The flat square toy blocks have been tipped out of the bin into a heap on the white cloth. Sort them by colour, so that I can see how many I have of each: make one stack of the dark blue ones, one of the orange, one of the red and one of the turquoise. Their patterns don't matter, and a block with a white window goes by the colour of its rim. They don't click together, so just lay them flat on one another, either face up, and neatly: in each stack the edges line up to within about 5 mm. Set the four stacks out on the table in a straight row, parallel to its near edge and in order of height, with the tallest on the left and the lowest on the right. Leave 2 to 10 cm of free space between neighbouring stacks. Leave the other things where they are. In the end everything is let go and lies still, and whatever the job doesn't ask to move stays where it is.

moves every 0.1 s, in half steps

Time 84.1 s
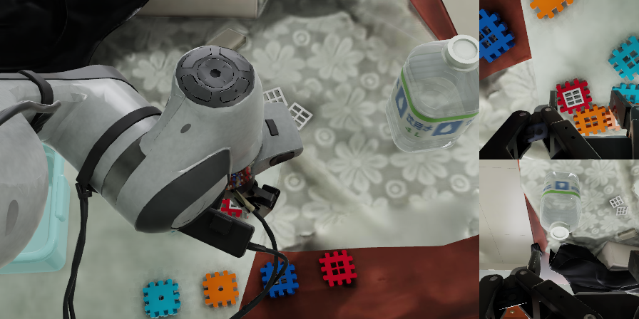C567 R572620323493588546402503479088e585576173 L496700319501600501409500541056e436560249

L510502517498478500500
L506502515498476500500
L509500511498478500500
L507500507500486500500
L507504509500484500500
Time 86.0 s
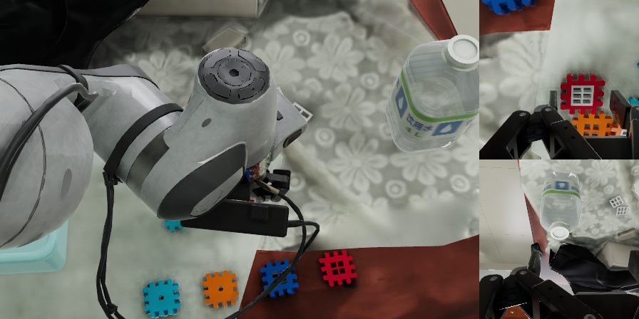C567 R572620323493588546402503479088e585576173 L499710324500600500401500511056e441567258

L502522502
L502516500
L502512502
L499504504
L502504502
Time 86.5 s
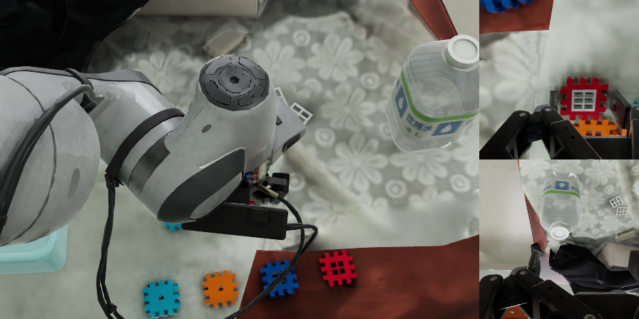C567 R572620323493588546402503479088e585576173 L499713324500600500401500511056e441569260

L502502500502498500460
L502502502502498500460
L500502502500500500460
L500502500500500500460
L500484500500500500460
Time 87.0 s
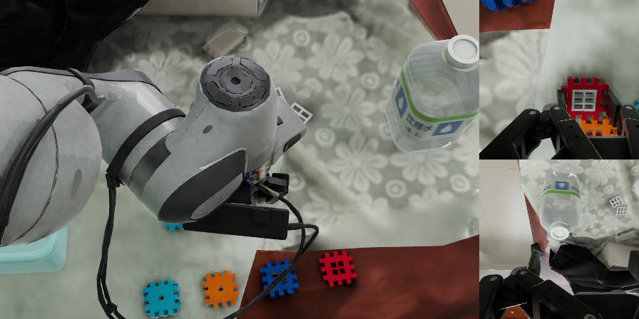C567 R572620323493588546402503479088e585576173 L500713324500600500401500511043e441569259

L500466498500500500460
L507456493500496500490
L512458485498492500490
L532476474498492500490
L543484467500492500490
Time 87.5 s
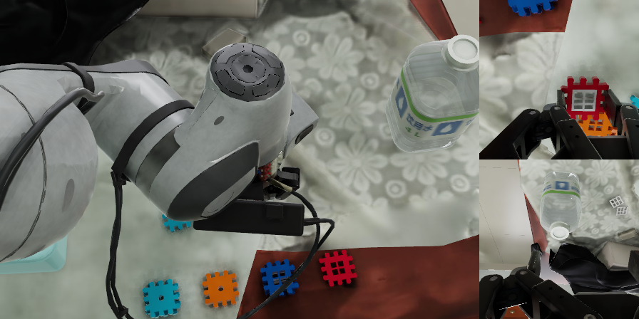C567 R572620323493588546402503479088e585576173 L502705322500600500400500507043e441565255

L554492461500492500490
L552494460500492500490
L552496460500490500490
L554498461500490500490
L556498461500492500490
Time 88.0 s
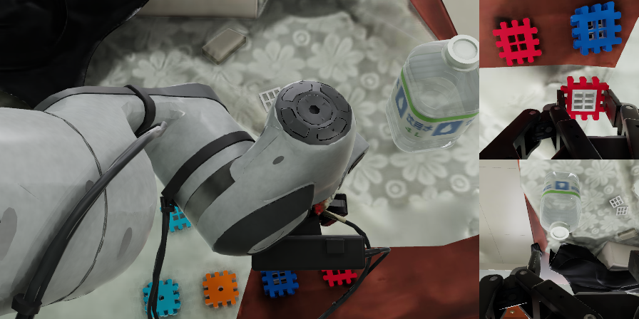C567 R572620323493588546402503479088e585576173 L518704311500600501400500498043e448565252

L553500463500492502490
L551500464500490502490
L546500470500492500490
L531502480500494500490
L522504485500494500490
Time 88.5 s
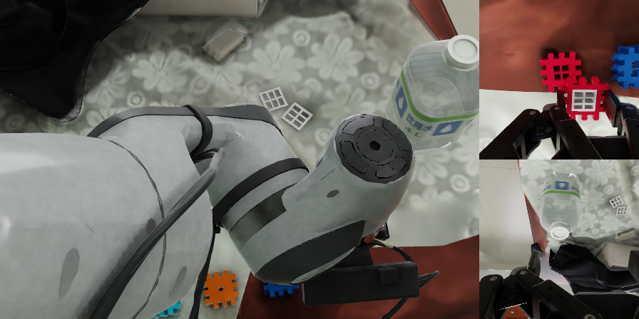C567 R572620323493588546402503479088e585576173 L530704303500600500400500491043e453566250

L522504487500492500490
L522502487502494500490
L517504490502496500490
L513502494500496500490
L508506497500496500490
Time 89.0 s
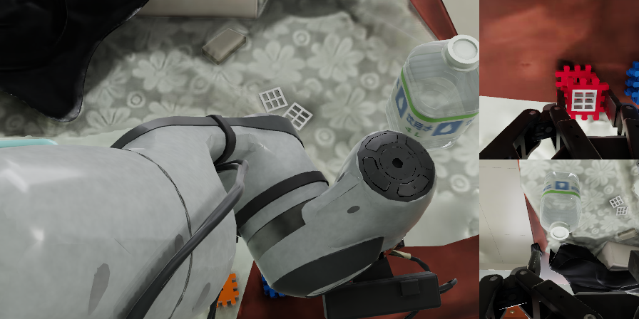C567 R572620323493588546402503479088e585576173 L534705300500600501401500487043e455567250

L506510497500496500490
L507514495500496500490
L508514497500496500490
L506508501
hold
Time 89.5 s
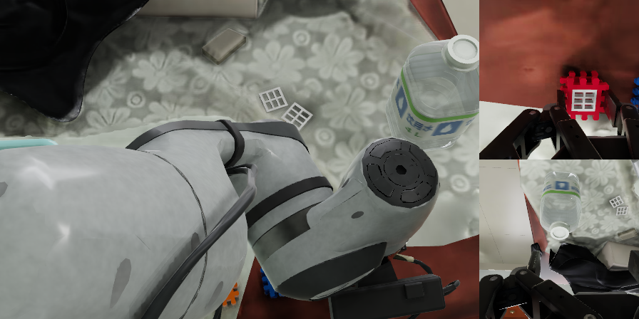C567 R572620323493588546402503479088e585576173 L535708299500600500401500484043e457569252

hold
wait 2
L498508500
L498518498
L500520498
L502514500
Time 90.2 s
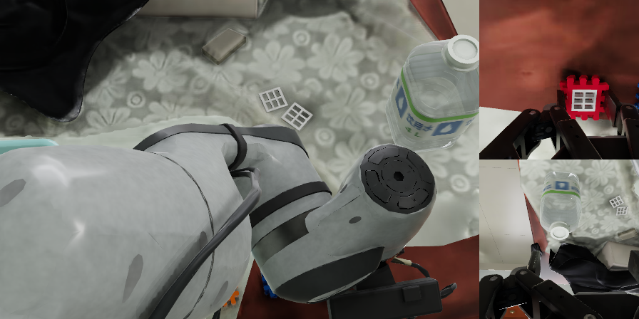C567 R572620323493588546402503479088e585576173 L535711298500600500401500484043e458570252

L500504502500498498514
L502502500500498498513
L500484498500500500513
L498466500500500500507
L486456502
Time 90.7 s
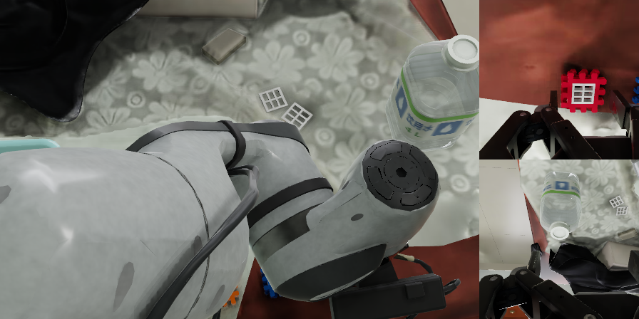C567 R572620323493588546402503479088e585576173 L535706299500600501401500483056e456568251

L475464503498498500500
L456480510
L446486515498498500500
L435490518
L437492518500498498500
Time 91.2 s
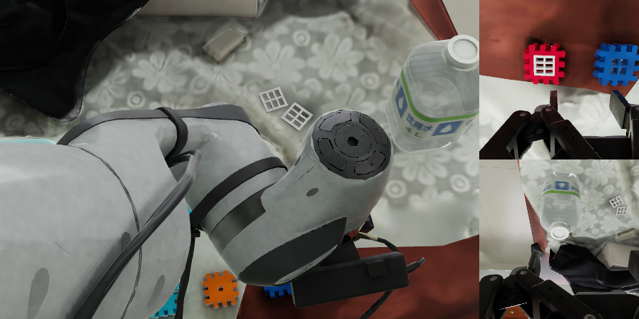C567 R572620323493588546402503479088e585576173 L522702304500600501402500481056e450562247

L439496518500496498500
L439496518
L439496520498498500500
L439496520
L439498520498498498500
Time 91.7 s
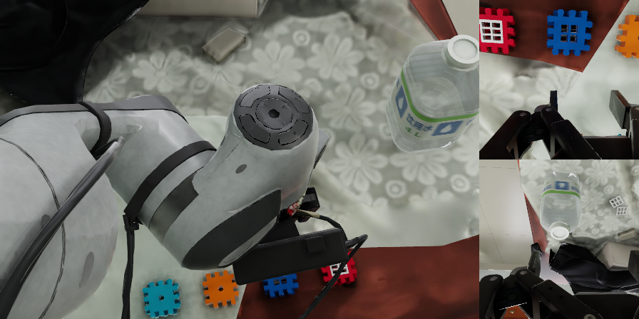C567 R572620323493588546402503479088e585576173 L505701310500600501402500478056e444559245

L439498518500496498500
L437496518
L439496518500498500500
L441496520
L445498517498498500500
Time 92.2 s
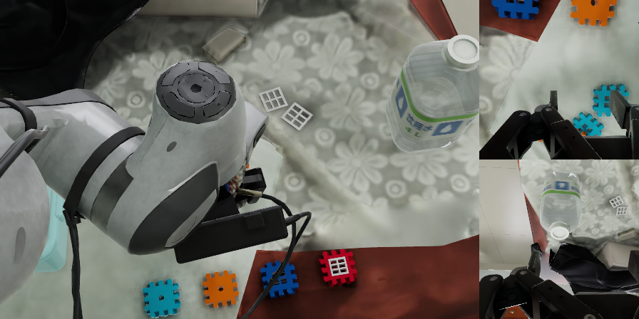C567 R572620323493588546402503479088e585576173 L489700316499600501403500476056e439557243

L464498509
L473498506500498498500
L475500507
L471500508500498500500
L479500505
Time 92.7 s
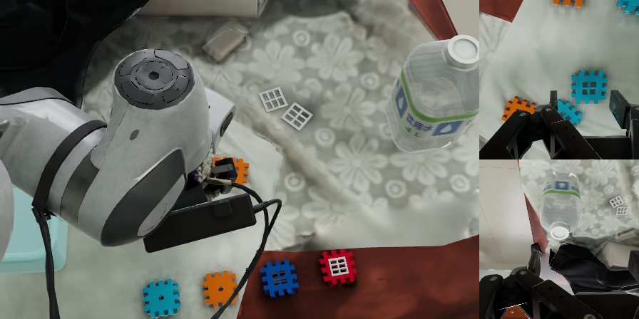C567 R572620323493588546402503479088e585576173 L481700318500600501404500474056e436557243

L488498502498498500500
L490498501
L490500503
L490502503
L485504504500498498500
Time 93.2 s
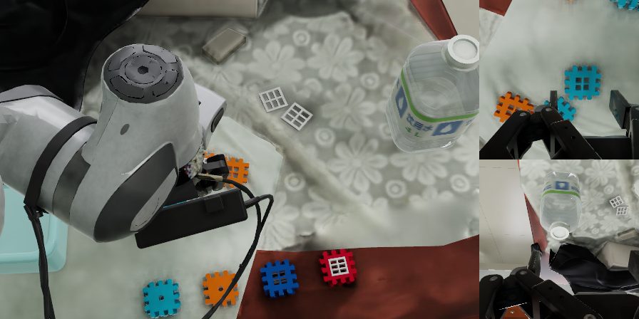C567 R572620323493588546402503479088e585576173 L479700319500600500404500472056e436557243

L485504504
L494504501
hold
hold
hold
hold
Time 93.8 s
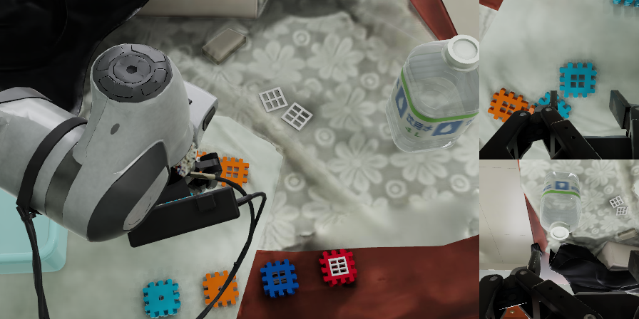C567 R572620323493588546402503479088e585576173 L477700320500600501404500472056e435557243

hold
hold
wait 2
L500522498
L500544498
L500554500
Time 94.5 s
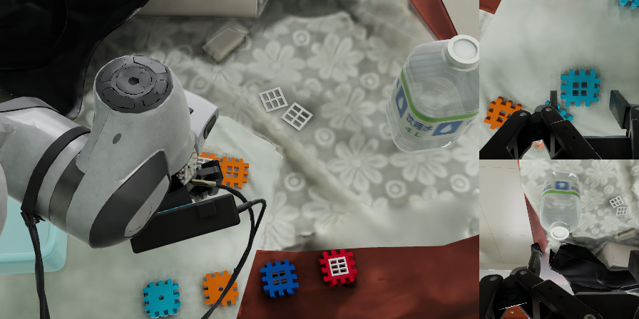C567 R572620323493588546402503479088e585576173 L477706319501600500404501472056e436559246

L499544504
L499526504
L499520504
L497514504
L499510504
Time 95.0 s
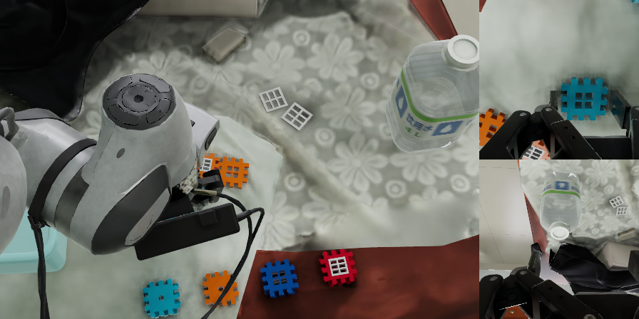C567 R572620323493588546402503479088e585576173 L477713319501600500404501472056e437562252

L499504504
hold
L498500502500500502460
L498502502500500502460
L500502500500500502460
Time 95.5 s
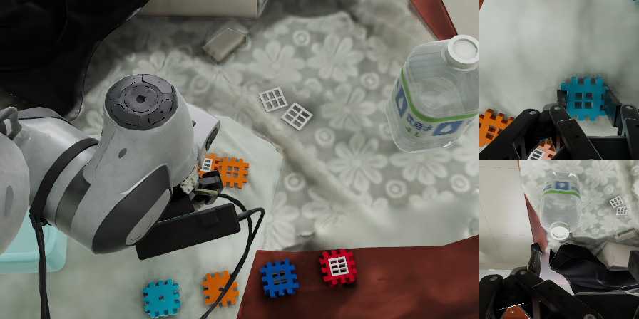C567 R572620323493588546402503479088e585576173 L477713319500600500404500472043e437562252

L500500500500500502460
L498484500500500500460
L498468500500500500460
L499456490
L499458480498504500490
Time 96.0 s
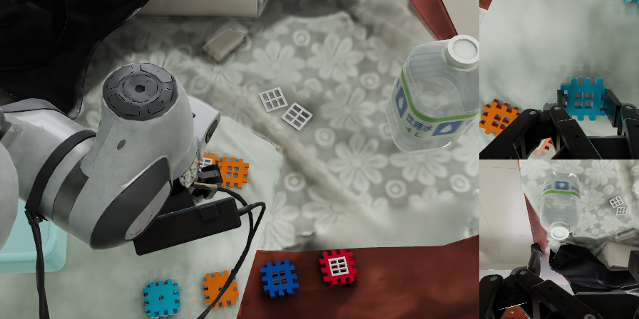C567 R572620323493588546402503479088e585576173 L477707319500600501404500472043e436559247

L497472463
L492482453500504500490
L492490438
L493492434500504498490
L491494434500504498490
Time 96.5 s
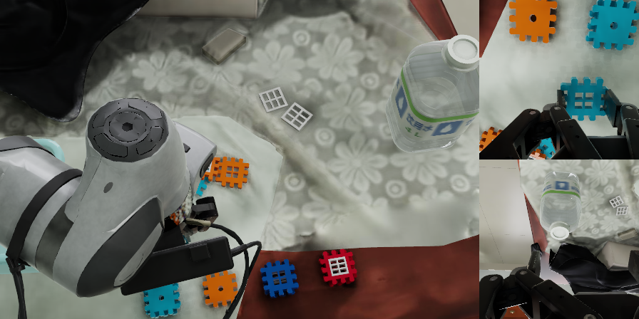C567 R572620323493588546402503479088e585576173 L476703305499600500403499476043e436554237

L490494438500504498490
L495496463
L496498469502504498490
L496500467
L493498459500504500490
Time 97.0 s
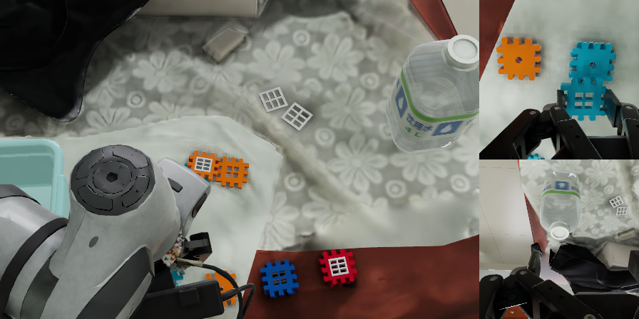C567 R572620323493588546402503479088e585576173 L474703295500600501402500479043e436551229

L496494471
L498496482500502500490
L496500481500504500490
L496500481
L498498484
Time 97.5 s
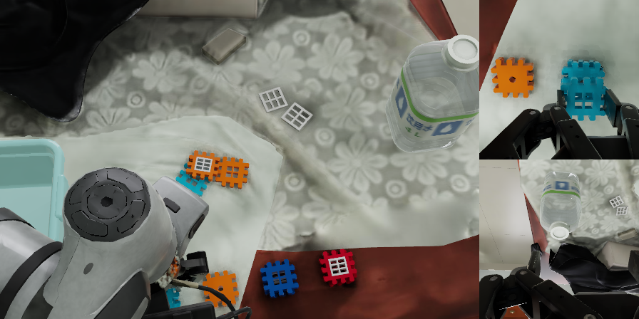C567 R572620323493588546402503479088e585576173 L473703290500600500402500482043e436550225

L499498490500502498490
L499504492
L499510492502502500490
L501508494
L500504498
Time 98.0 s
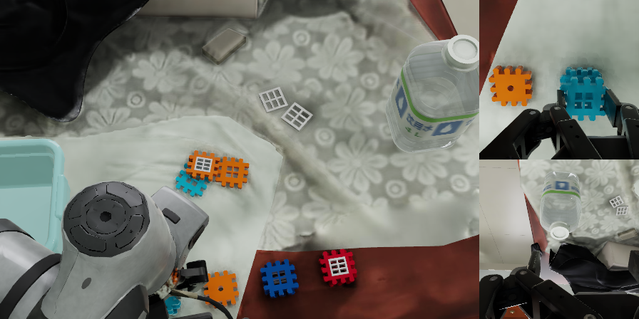C567 R572620323493588546402503479088e585576173 L473704288500600501401500483043e436550225

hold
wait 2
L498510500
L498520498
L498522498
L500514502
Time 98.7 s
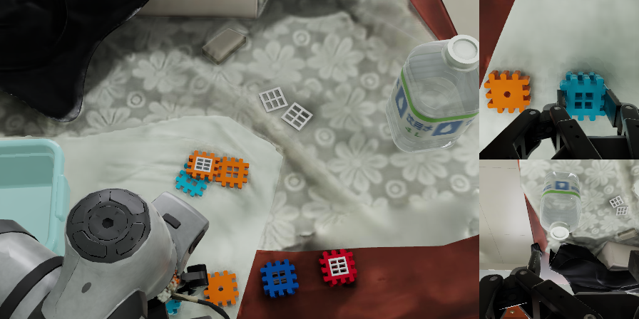C567 R572620323493588546402503479088e585576173 L473707287500600501401500483043e436551229

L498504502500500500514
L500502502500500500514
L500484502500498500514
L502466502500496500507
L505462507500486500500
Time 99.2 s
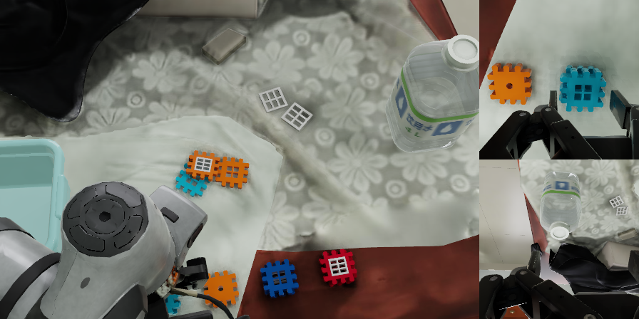C567 R572620323493588546402503479088e585576173 L473705289500600501402500481056e436551226

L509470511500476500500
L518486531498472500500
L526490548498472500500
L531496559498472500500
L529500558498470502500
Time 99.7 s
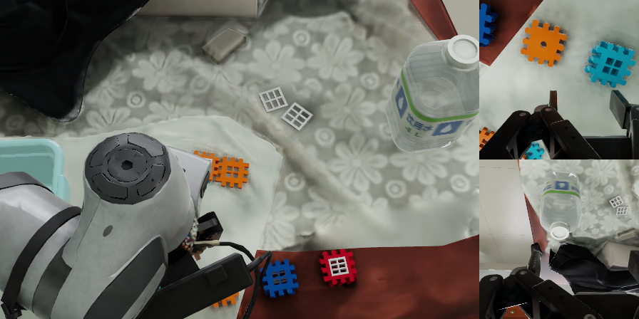C567 R572620323493588546402503479088e585576173 L479700299500600501411501454056e436552229

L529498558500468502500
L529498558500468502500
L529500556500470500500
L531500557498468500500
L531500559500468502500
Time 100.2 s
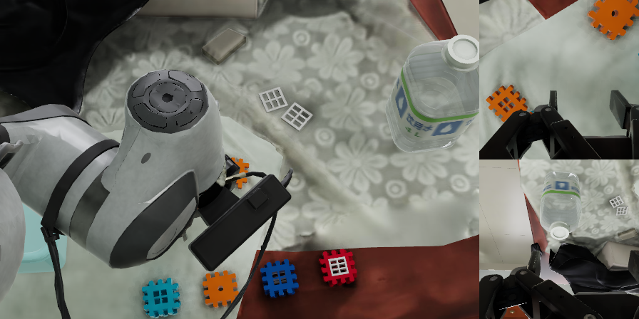C567 R572620323493588546402503479088e585576173 L486700314500600501429501429056e438556241

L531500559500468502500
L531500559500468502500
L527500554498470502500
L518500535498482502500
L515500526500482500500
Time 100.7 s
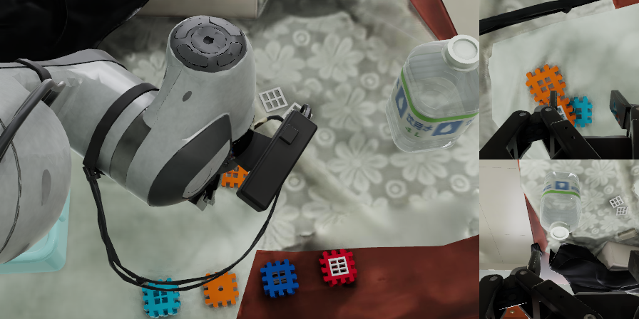C567 R572620323493588546402503479088e585576173 L493700327499600500449500414056e441562250

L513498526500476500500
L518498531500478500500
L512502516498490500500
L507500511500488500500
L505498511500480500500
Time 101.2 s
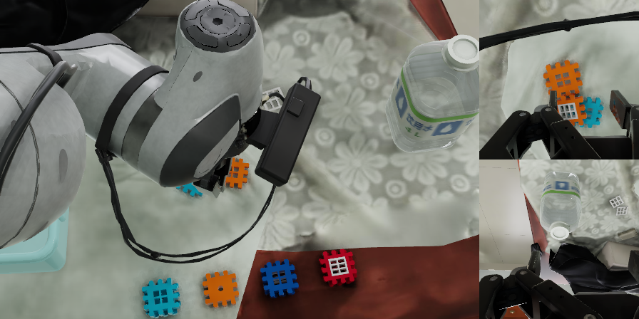C567 R572620323493588546402503479088e585576173 L495700332500600500464500407056e443564253

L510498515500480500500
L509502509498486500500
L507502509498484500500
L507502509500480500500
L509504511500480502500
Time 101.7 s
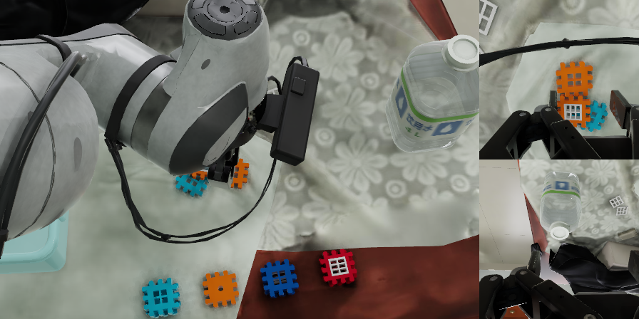C567 R572620323493588546402503479088e585576173 L496700335500600500479500402056e444566254

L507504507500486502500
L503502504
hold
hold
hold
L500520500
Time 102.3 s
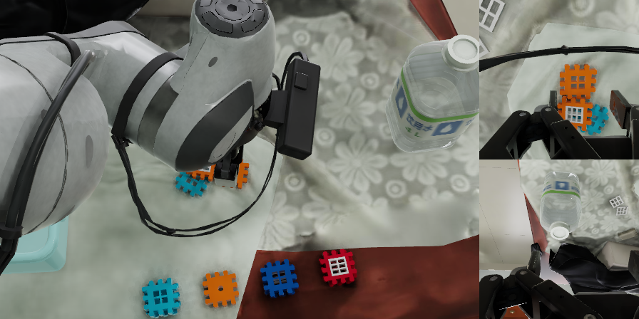C567 R572620323493588546402503479088e585576173 L497701336499600500485500401056e446567256

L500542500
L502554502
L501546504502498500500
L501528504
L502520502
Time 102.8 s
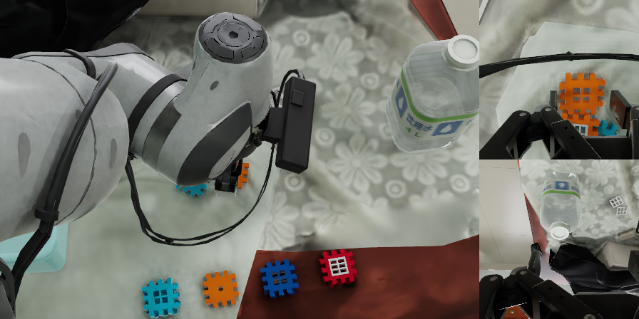C567 R572620323493588546402503479088e585576173 L497711336498600500486500401056e448571260

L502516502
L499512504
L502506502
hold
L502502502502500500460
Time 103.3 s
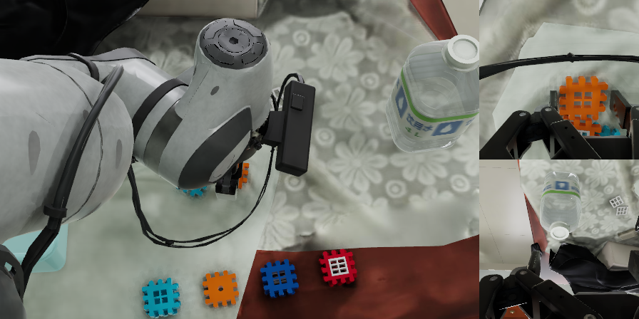C567 R572620323493588546402503479088e585576173 L497713336498600500486500401056e449572261

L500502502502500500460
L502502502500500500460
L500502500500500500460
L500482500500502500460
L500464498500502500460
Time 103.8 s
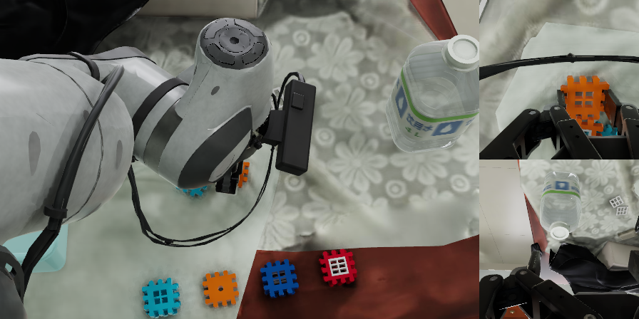C567 R572620323493588546402503479088e585576173 L497713336498600501485501401043e449572261

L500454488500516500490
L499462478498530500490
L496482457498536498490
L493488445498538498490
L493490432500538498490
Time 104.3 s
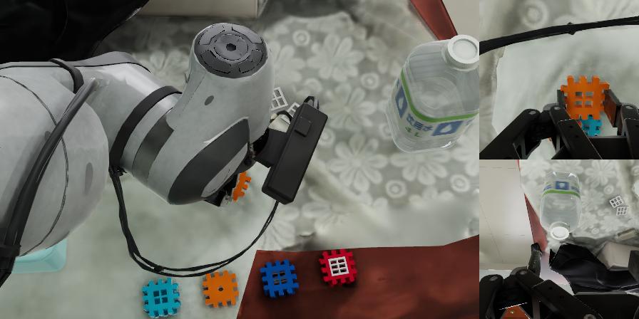C567 R572620323493588546402503479088e585576173 L497705327499600500457500410043e445565253

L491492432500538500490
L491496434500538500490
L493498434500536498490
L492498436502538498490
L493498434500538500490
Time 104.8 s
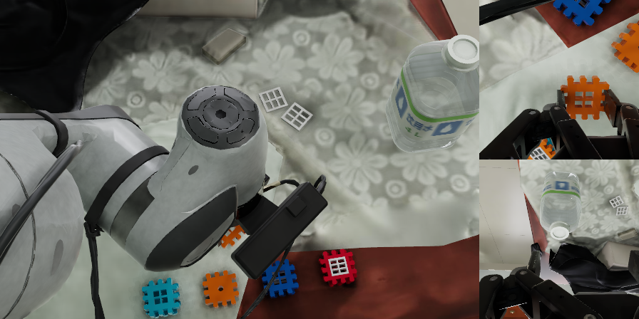C567 R572620323493588546402503479088e585576173 L495704311499600501430500428043e442559245

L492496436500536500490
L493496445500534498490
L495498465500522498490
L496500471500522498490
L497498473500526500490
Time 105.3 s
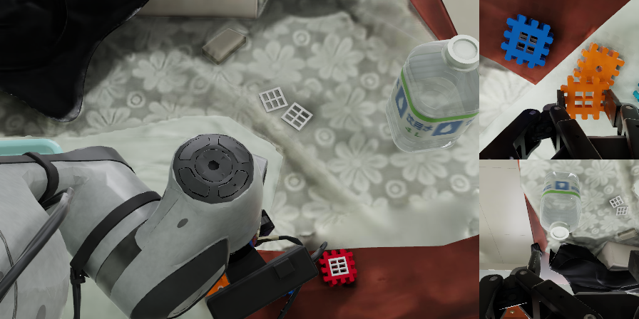C567 R572620323493588546402503479088e585576173 L494704298500600501412500453043e441556238

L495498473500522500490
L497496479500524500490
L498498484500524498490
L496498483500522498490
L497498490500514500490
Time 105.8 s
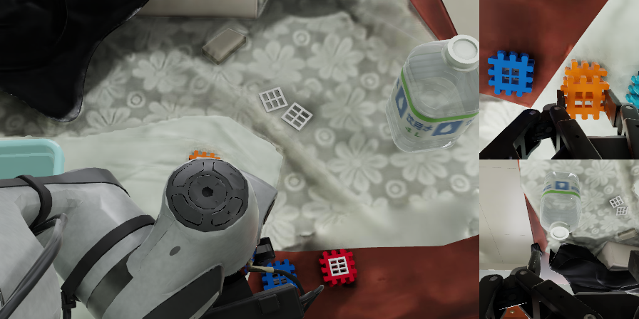C567 R572620323493588546402503479088e585576173 L494704293500600501404500472043e440554235

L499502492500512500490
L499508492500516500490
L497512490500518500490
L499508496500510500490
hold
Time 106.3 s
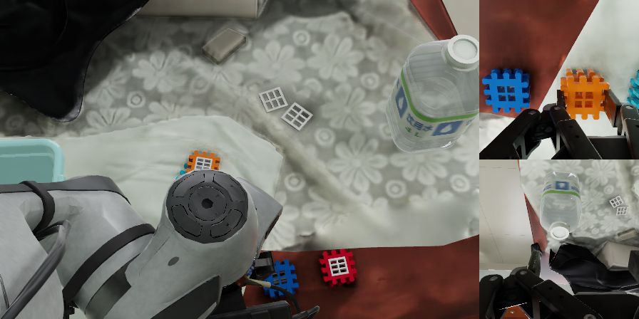C567 R572620323493588546402503479088e585576173 L493706291500600501401500483043e440554236

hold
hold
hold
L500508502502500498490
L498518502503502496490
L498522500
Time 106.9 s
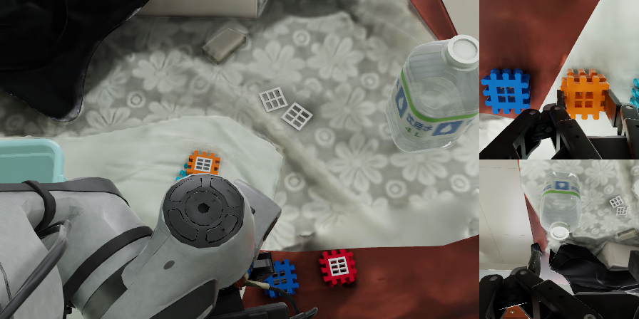C567 R572620323493588546402503479088e585576173 L493708291501600502401502484043e440555237

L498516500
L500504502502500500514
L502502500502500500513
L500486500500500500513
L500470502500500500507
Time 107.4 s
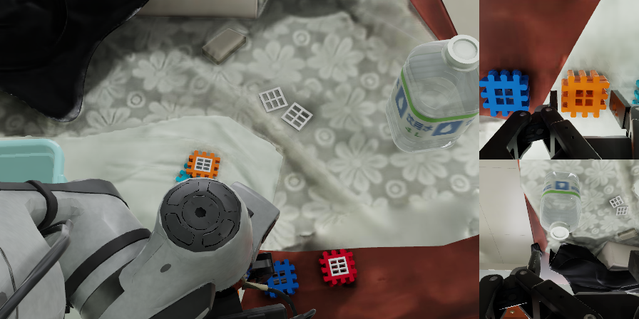C567 R572620323493588546402503479088e585576173 L494708292502600503401502484056e440555238

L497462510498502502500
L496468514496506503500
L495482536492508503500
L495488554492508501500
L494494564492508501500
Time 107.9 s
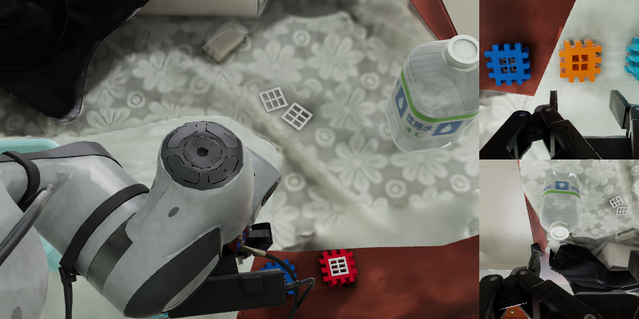C567 R572620323493588546402503479088e585576173 L492701301500600498401499490056e439555237

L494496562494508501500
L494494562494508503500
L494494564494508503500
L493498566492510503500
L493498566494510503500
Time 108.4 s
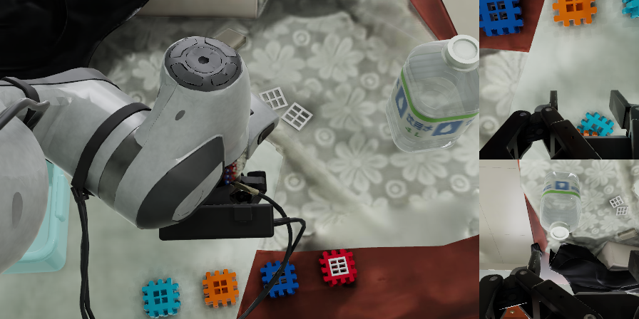C567 R572620323493588546402503479088e585576173 L490700316498600493400497497056e438559247

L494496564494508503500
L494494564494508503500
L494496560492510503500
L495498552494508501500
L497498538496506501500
